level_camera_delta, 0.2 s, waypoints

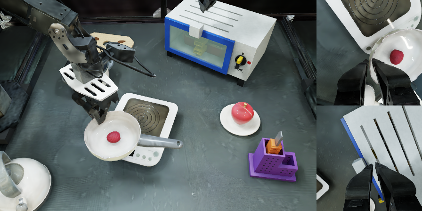R 109 364 615, -19 94 30, 85 1 52, 3. L -141 462 341, 11 99 -13, 70 -17 -69, 3. Camera 559, -2 77 63, 100 2 0

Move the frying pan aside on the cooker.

R500500500500500500499 L488500473500504498497
